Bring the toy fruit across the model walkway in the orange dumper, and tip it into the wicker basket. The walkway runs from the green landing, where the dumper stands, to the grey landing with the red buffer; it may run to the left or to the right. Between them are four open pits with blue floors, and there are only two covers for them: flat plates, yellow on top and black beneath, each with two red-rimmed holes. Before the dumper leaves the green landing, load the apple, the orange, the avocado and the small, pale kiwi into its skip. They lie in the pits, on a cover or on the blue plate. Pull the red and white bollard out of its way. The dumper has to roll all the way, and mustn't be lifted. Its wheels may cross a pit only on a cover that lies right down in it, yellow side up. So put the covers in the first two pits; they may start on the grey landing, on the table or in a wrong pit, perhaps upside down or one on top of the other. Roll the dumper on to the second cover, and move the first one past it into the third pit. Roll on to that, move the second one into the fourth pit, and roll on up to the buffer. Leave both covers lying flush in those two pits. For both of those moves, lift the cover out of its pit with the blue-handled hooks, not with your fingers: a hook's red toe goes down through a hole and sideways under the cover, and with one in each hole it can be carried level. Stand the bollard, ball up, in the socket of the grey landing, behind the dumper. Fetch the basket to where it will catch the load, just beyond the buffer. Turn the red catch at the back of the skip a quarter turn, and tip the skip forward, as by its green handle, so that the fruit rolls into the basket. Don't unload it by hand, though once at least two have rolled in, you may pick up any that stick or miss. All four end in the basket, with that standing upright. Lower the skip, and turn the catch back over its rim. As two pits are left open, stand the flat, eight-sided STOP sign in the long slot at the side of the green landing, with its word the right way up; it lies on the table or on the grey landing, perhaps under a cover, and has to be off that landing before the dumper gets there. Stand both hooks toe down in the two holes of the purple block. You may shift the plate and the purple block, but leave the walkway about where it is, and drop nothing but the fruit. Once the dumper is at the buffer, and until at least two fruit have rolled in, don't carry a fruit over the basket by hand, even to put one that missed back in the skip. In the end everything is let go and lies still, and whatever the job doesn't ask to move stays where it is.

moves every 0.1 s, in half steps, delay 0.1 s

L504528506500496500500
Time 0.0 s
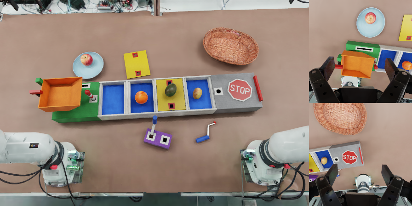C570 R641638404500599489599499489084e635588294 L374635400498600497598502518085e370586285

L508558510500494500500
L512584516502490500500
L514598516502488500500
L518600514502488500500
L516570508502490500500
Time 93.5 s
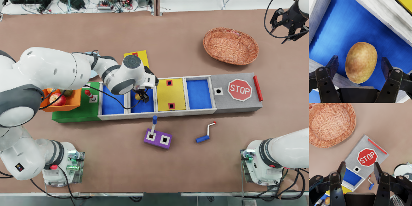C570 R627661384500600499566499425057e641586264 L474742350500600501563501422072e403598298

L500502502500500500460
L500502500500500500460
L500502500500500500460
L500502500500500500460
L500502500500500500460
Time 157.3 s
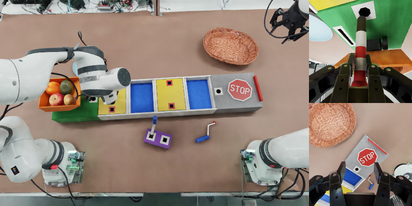C570 R626661383500600499566500425057e641586264 L408708347433571520474503403020e379586278

L576460522488526494490
L581476528488530496490
L593484536488532494490
L579492532490528496490
L583496540490528498490
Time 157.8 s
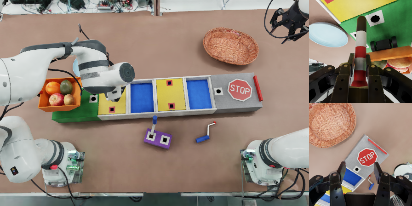C570 R626661383500600499566500425057e641586264 L420703352441576527460501408020e379586278

L589500544490530498490
L599500552490534498490
L583498544492528500490
L587498544492530500490
L591498546492532500490
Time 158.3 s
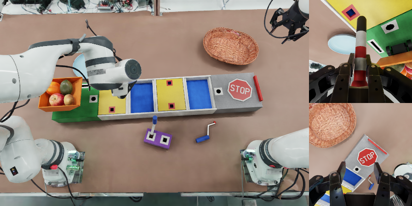C570 R626661383500600499566500425057e641586264 L432703359448579533446500416020e384587280

L601498550492536498490
L585498542492528500490
L587498542494528500490
L591498546494532500490
L601498550496536498490
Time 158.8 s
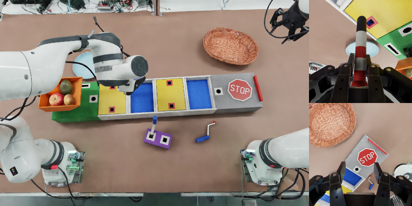C570 R626661383500600499566500425057e641586264 L446703366457582539433500426020e389588283

L585498542496528500490
L587498542496528502490
L591500546498532502490
L603500552498536502490
L587500542498530502490
